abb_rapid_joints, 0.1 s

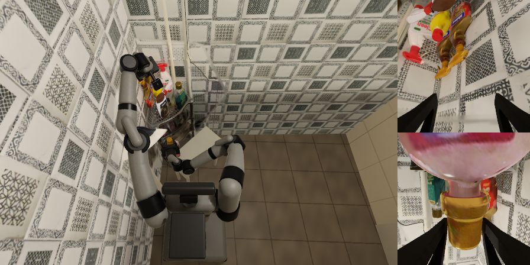R joints -68 6 -111 -107 -112 33 -89, 380 144 118, 95 17 -27, -18 98 -1, 36. L joints -115 19 -76 -23 -7 -54 -83, 552 228 490, 40 30 -86, -63 78 -2, 59. Camera -158 -35 1229, 47 0 -88, 0 -100 0
T_ROB_R: MoveAbsJ [-67.5,6.5,-111.0,-106.6,-112.3,32.6,-88.9], vmax, fine, tool0;
T_ROB_R: g_MoveTo 36.3;
T_ROB_L: MoveAbsJ [-114.8,19.2,-76.0,-23.1,-6.8,-54.2,-82.9], vmax, fine, tool0;
T_ROB_L: g_MoveTo 58.8;

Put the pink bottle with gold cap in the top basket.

T_ROB_R: MoveAbsJ [-69.1,6.4,-110.5,-107.4,-112.2,33.4,-89.7], vmax, fine, tool0;
T_ROB_R: g_MoveTo 0.0;
T_ROB_L: g_MoveTo 60.0;
